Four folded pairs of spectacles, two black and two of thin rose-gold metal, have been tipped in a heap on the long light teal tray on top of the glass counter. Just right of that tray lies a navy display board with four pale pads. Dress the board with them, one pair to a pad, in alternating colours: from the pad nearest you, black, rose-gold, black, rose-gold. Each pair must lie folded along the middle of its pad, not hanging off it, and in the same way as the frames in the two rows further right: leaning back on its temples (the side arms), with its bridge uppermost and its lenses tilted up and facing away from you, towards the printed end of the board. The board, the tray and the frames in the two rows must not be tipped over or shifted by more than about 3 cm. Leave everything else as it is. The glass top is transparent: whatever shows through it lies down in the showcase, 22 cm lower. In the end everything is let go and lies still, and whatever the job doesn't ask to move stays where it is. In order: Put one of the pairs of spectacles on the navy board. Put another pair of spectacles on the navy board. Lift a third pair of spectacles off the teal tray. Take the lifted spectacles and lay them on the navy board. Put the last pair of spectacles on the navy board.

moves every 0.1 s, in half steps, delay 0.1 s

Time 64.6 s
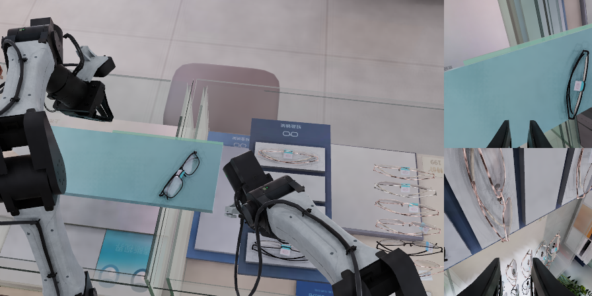C558 R535719356543579543514447584030 L437710403541591512587466464015

R450472529495476495500 L423462501516482530500
R436480533490466489500 L418464504519482532500
R421482539488458488500 L426470502516484528500
R417484538486454488500 L437476501512486525500
R417484538486454488500 L462486499506492517500
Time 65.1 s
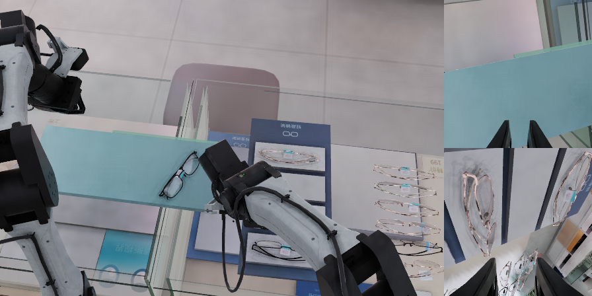C558 R523718362539580546493452588030 L425704404526593525594483470015

R417486538484452488500 L476492499504494512500
R414486536482450488500 L482492499501496510500
R414488534482450488500 L484490500503496508500
R412488535482450488500 L484490500503496508500
R412488535482450488500 L486490500503496508500
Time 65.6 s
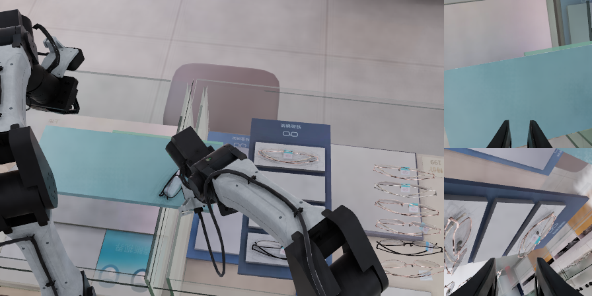C558 R508717369533582548464464586030 L424704404523594525594485470015

R412490533482448488500 L486490500503496506500
R412490533482448488500 L490490501
R411490531482448488500 L494494501
R411490531482448488500 L498496502
R411490531482448488500 L500496502
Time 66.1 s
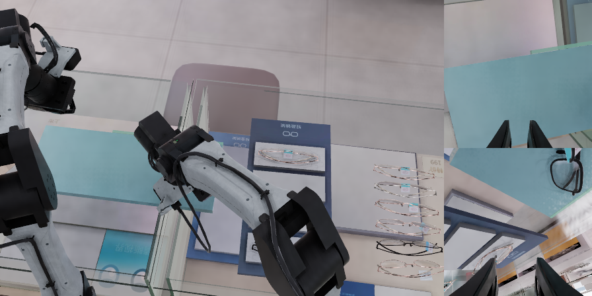C558 R492717377526584547437478574030 L422703403520594526595488471015

R411492531482448488500 L500496502
R415494530482448488500 L500496502
R421496527482452488500 L500496502
R442496516487464494500 L500496502
R466508517490474497500 L500496502
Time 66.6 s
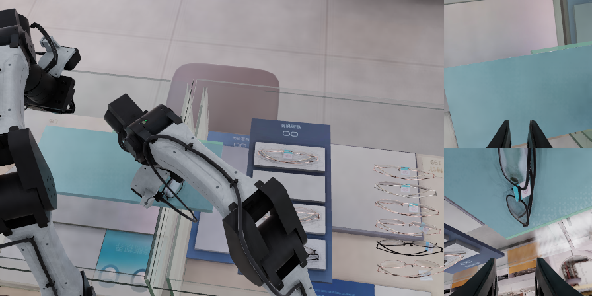C558 R478718383521587544417492555030 L422703403520594526595488472015

R486516514488484498500 L500496502
R494520517488488498500 L500496502
R496522517488492500500 L500496502
R502510514492494501500 L500496502
R502504512494496503500 L500498502
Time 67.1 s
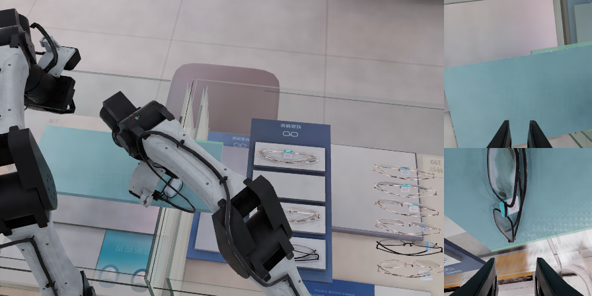C558 R477723385521590539413498550030 L422703403520594526595488472015

R501502510
R501506510496498503500
R505512509494500501500
R505516509494500501500
R503510510
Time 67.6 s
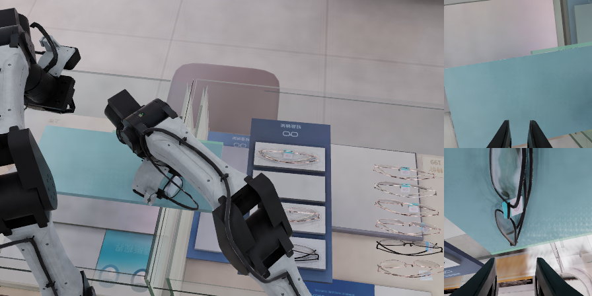C558 R478725386521590537413500549030 L422703403520594526595488472015

R501502506
R501498504
R498498502
R498498502
R498498502
R499498504
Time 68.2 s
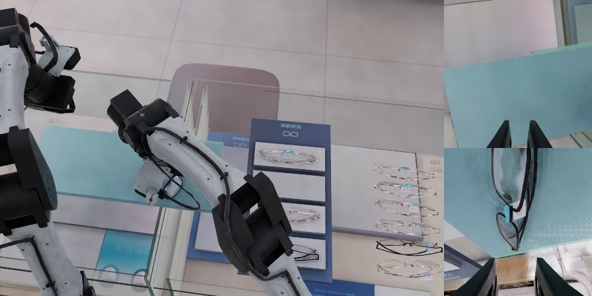C558 R478726386521591536413501549030 L422703404520594527595488472015

R499496504
R498498502
hold
hold
hold
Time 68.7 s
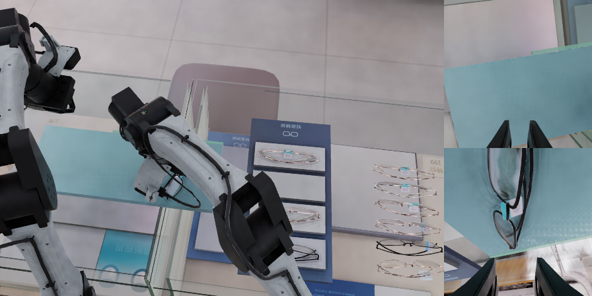C558 R478725387520591536413499549030 L422703404520594527595488472015

R502508502496500499500
R504514501493500497500
R511528505489500495500
R513536504487500496500
R513534506487500496500
R509528505490500497500
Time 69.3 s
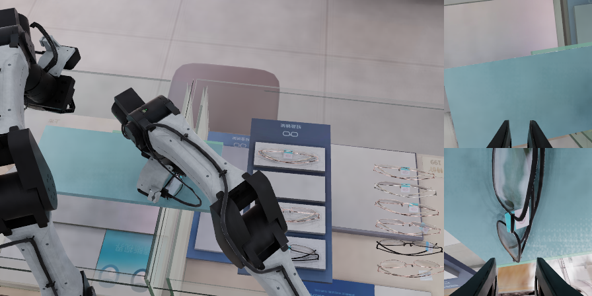C558 R480731388523593530413506549030 L422703404520594527595488472015

R505520505492500499500
R503516504494500499500
R505516503494500499500
R504514501
R504514501494500499500
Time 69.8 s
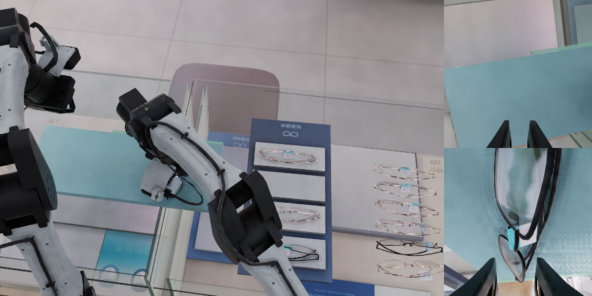C558 R481735389524594525413509549030 L422703404520594527595488472015

R505514503494500499500
R503510504
R502508502
hold
hold
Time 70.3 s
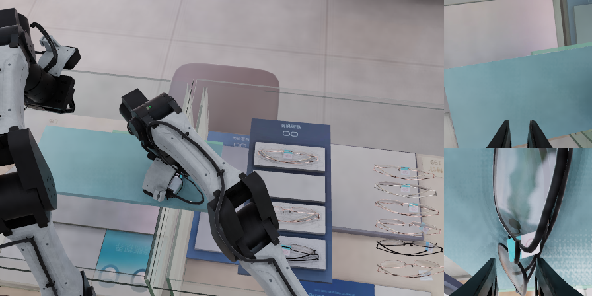C558 R482737389525594523413511549030 L422703404520594527595488472015

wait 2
R502500498500500500495
R502500498500500500495
R502500498500500500492
R503500495498500498492
R502498498500500500492
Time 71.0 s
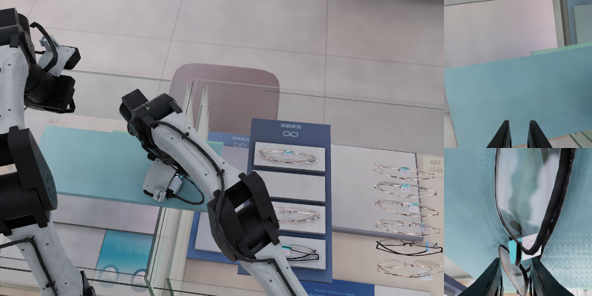C558 R482737389525594522413512549019 L422703404520594527595488472015

R500496502500500502492
R502496498500500500493
R500494500500500500494
R500496498500500500495
R496494503502500502495
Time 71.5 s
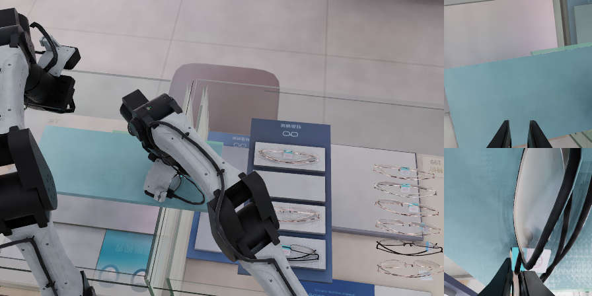C558 R482737389525594522413512548004 L422703404520594527595488472015

R498494500
R500496500
R500496500
R498496500
R498456500507500503506
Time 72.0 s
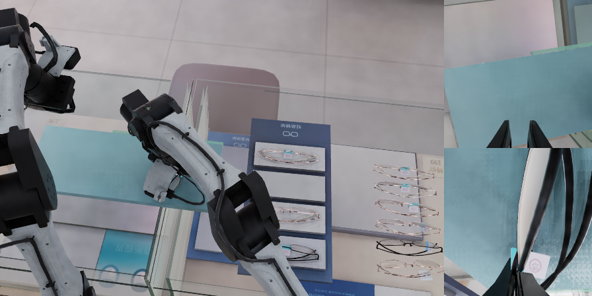C558 R482737389525594522413512548003 L422703404520594527595488472015

R496418501513500508500
R496410503515500508500
R498414502513500508500
R500450500509500505500
R496476503
R498484500
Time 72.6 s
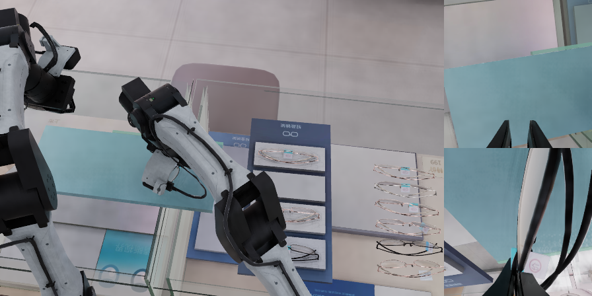C558 R482727388522594526413507549003 L422703404520594527595488472015

R496484503
R496484503
R496484503
R496484503
R499484504
R499486504
R499488504
R499490504
